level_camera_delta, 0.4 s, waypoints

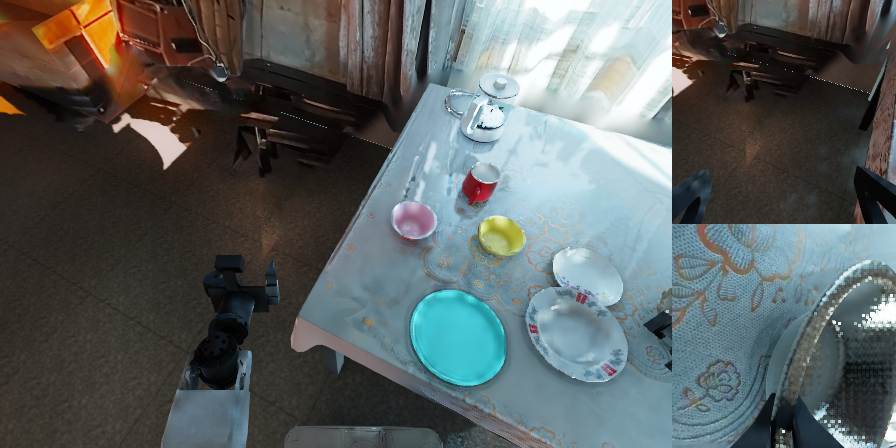R 679 710 156, 38 76 53, 64 -63 44, 8. L -191 619 295, 0 37 93, 100 0 0, 89. Base. Head 0 57. Camera 763, -2 84 54, 100 2 0

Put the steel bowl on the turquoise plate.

R507456500500500497492 L500500500500500500501 B500500500
